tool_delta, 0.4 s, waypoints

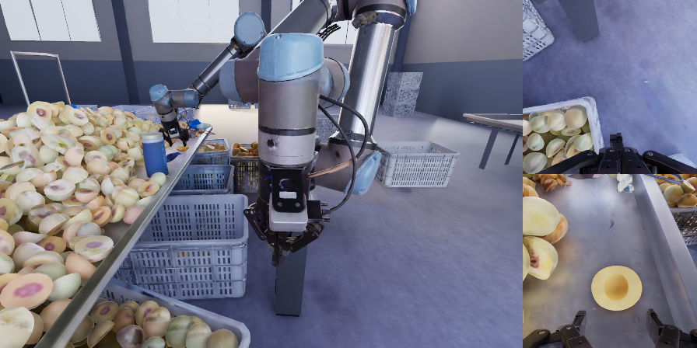R -427 361 1274, 4 90 44, 100 0 -10, 69. L 32 284 333, -1 100 -1, 86 1 -52, 0. Camera 804, 0 38 93, 100 -1 0

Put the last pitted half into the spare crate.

R511502545500500499499 L500500500
